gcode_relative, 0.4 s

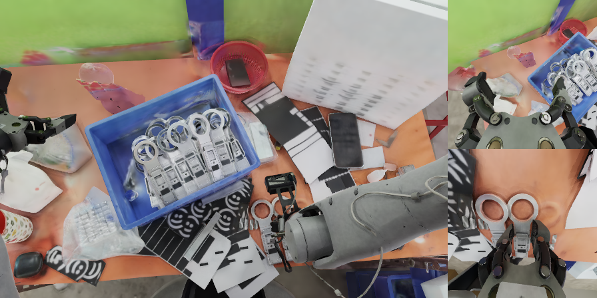R 276 -147 9, 22 4 -97, 20 -98 0, 35. L 457 356 292, 78 -20 -60, -26 -96 -3, 121. Camera 198 13 851, 30 0 -95, 1 -100 0

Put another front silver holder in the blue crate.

T1 G91 G1 X3.8 Y-12.3 Z44.1 A0.2 B-0.4 C0.6 S20.3
